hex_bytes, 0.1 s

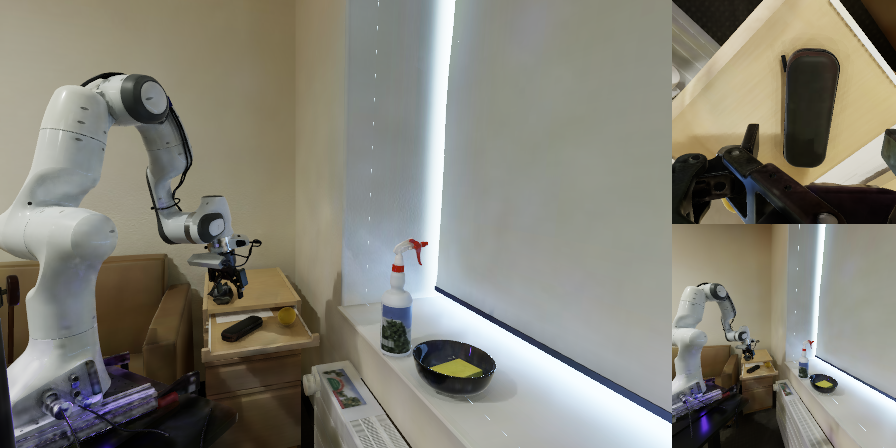R -354 402 1189, 8 98 15, -89 0 45, 87. Camera 479, 0 13 99, 100 -1 0

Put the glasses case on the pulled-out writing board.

done
